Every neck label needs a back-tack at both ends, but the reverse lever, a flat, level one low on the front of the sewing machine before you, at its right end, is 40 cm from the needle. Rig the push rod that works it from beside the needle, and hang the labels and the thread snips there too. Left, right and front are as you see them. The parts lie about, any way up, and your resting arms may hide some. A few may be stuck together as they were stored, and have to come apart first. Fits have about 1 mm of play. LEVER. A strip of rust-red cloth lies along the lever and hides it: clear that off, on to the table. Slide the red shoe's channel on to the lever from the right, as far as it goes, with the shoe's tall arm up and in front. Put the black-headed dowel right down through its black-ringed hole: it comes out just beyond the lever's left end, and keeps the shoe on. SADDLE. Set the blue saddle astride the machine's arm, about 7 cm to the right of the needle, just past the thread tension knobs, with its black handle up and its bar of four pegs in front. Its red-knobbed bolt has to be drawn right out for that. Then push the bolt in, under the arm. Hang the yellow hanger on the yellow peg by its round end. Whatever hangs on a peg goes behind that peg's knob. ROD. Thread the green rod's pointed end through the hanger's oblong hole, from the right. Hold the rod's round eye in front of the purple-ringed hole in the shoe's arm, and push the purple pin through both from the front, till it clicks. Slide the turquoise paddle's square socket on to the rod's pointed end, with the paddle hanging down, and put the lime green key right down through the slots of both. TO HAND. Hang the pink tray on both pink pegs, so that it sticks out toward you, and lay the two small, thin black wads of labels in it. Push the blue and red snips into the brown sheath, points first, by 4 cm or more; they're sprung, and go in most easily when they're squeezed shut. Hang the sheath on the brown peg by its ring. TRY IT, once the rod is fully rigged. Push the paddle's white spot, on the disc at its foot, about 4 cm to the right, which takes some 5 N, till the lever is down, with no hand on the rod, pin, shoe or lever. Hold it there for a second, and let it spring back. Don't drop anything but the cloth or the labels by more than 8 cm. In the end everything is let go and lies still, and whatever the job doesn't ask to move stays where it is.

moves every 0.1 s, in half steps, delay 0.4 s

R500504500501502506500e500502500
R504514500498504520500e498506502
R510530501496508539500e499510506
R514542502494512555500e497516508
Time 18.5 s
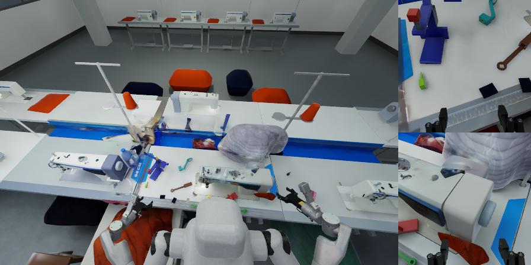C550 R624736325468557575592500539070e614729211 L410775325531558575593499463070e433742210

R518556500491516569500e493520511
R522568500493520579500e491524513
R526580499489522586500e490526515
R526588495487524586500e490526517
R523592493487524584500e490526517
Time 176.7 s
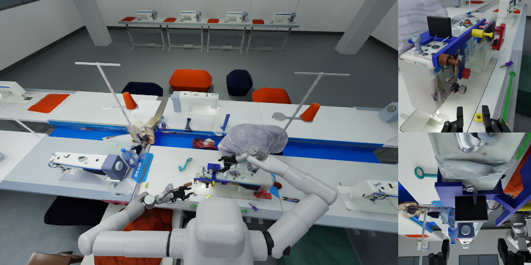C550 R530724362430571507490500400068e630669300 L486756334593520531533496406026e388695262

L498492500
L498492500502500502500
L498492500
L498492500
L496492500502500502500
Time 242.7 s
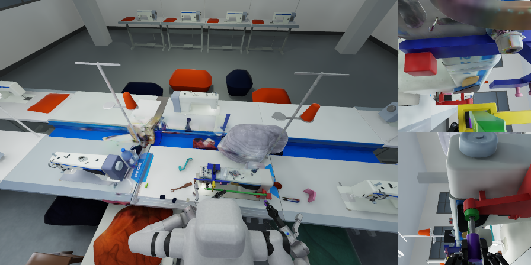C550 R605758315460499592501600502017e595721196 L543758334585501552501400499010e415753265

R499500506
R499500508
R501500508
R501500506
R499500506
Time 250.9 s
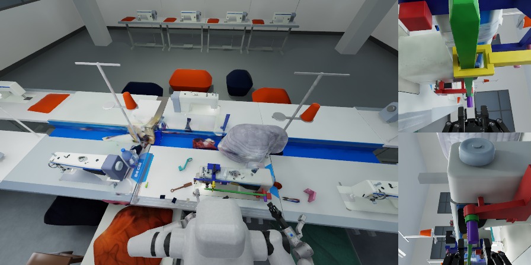C550 R610758313460499591500600502026e600718196 L544759324584502554505400495023e413751261

L449508493527502523500e466446504
L478502498511500509500e486476502
L494500501
hold
hold
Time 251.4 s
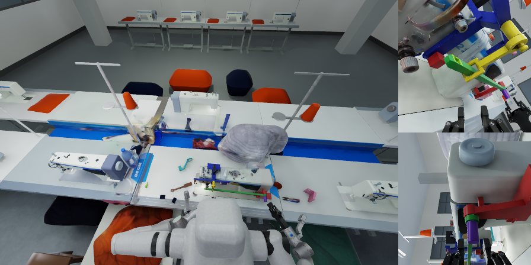C550 R610758313460499591500600502026e600718196 L523766324581505558537418457023e400735263

hold
L500498500502502502500e498498502
L504490500510506503500e499496508
L512478499523512504500e500496514
L516472498533518506500e498496520
L519470494539524510500e499492526
L521470490548528513500e497488532
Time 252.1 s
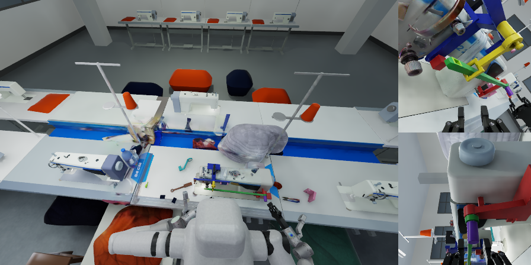C550 R610758313460499591500600502026e600718196 L522764324582504557537420452023e398733264

L518476484556532518500e498486536
L516490480559536522500e498482538
L508506481561538528500e498478540
L498524486566540533500e497474543
L485540496567540539500e496470541
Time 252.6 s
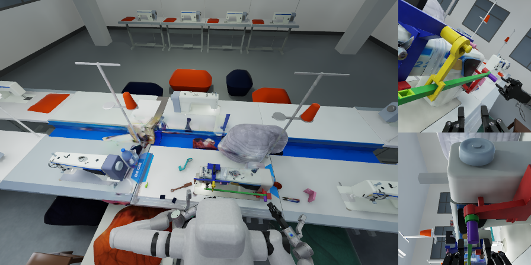C550 R610758313460499591500600502026e600718196 L527757321592494539529445422023e398731269

L471558509565538545500e496466539
L453570529564536549500e496464537
L435574551560532554500e498462534
L418572575558526556500e497458530
L402564595556522556500e497458526
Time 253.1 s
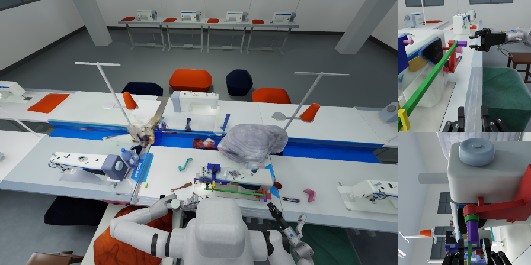C550 R610758313460499591500600502026e600718196 L526765315599516499497511401023e397724280

L389552611553516559500e496458521
L382532621548508557500e496460517
L381512624544504554500e497462512
L382496621539502548500e497466510
L392482612535498542500e499468508
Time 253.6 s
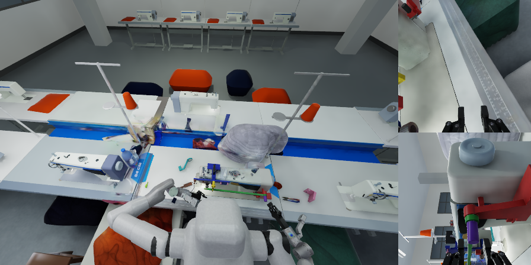C550 R610758313460499591500600502026e600718196 L507783330579561495460545420023e397715287

L402476597528496537500e499472506
L418472577523496530500e498478504
L440474557517494522500e498484500
L465482532509496513500e500492500
L487492513e500496500
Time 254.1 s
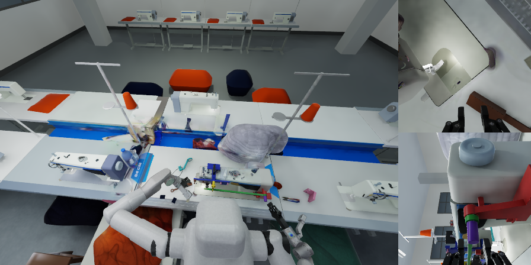C550 R610758313460499591500600502026e600718196 L475785361541589522434545440023e396707290

L496498504
hold
hold
hold
L497504506502500504500e503500506
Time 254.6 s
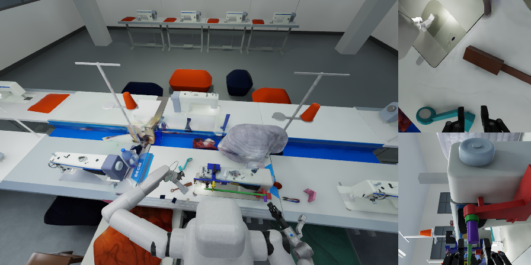C550 R610758313460499591500600502026e600718196 L466782369531590530431543442023e396704291

L492520519505504513500e510498521
L486536534511508527500e521496542
L481540550518514538500e530494555
L478532561523518546500e539488562
L479520569527518547500e543482562
L483504568527520543500e542480556
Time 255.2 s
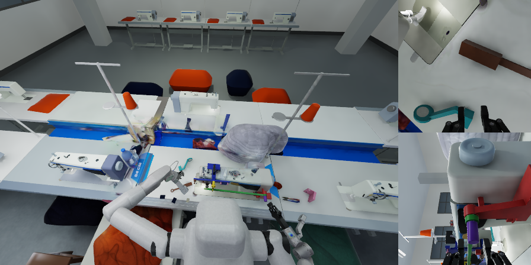C550 R610758313460499591500600502026e600718196 L464785372524591533427539445023e397703293

L488494558522518536500e535482542
L494492537515510523500e523488526
L500498514505504508500e509494511
hold
hold
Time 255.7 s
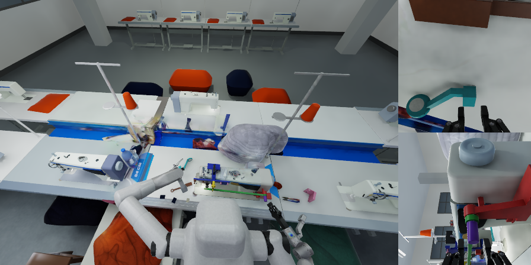C550 R610758313460499591500600502026e600718196 L458790388496585552408517464023e406700307

hold
hold
L501510506500500500517
L500520514502500500517
L498526514500500500510
L497518506
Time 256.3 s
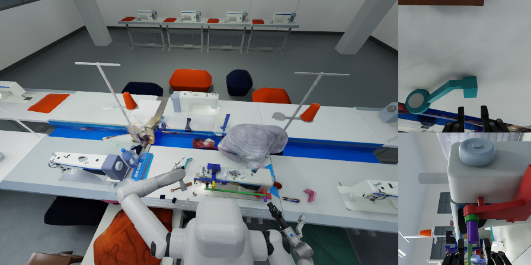C550 R610758313460499591500600502026e600718196 L457789392492583556406512468023e409699310

L497516508
L497522512
L497522510
L499522510
L499524512
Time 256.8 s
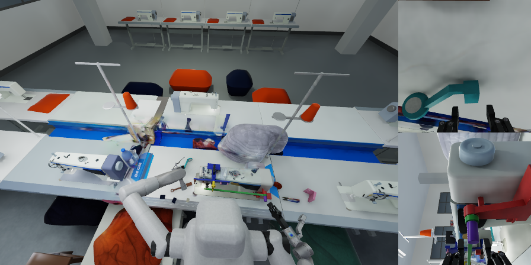C550 R610758313460499591500600502026e600718196 L457792395492582556406513468039e410701311

L497526512
L497526512
L499516506500502500471
L498506500500502500471
L498502498500500500481
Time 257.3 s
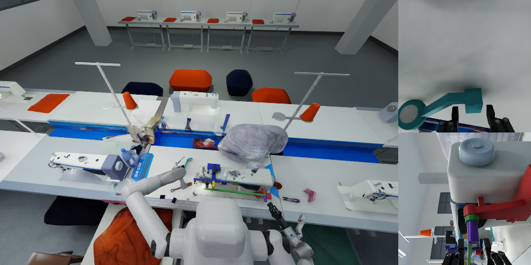C550 R610758313460499591500600502026e600718196 L457798399492582556406513468039e413703313

L498502498500500500489
L498502498500500500489
L498502498500500500489
L500478500
L500456500
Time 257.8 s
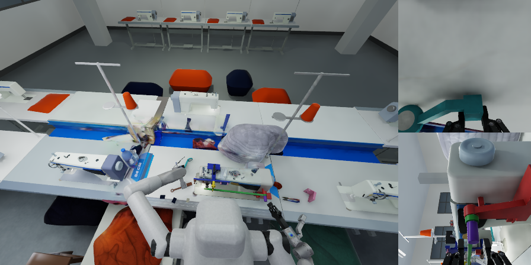C550 R610758313460499591500600502026e600718196 L457800400493582556406513469022e414704314

L503432506
L503424506
L503414506
L503406506
L503400508
L503400508
L503436508
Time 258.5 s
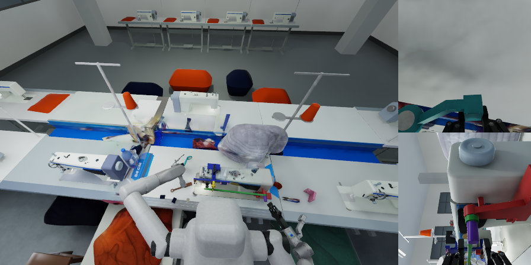C550 R610758313460499591500600502026e600718196 L456788399492583555406512469022e411699312

L505474508
L502496502
hold
hold
hold
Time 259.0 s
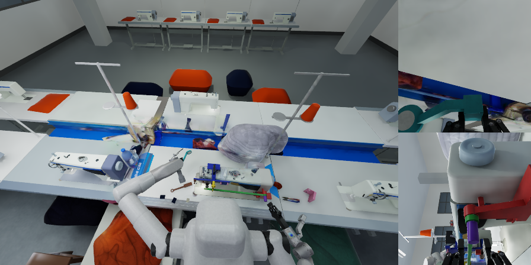C550 R610758313460499591500600502026e600718196 L456769399493582556406513469022e408692309

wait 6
L504506496498500498490e500504500
L516524484491498489490e498516498
L533548470483496474490e493534495
L544566457476494462490e489550487
L550572446469490453490e486562481
L556568442468488443490e483568474
L552556442467484437490e482570464
L541542447467478435490e481570456
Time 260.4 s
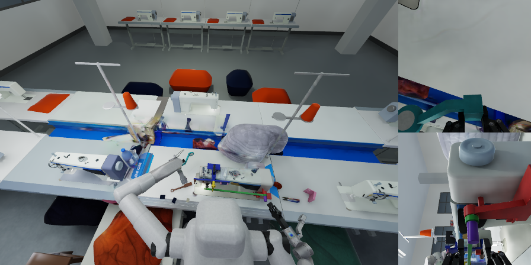C550 R610758313460499591500600502026e600718196 L464776394506588547410525465022e407698307

L530524461471474435490e480566450
L511510473475470438490e482556444
L491498487480468442490e482546442
L472490497486468447490e484538443
L458488505489468455490e484528447
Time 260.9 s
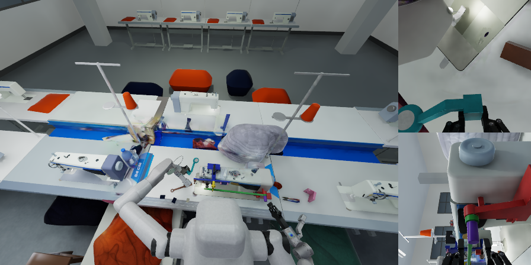C550 R610758313460499591500600502026e600718196 L478786382548583527437554445022e403712300

L454488507492472465490e487520455
L460492506495480476490e490512467
L472496503496488486490e494506481
L486500502499494494490e497502490
L496502500
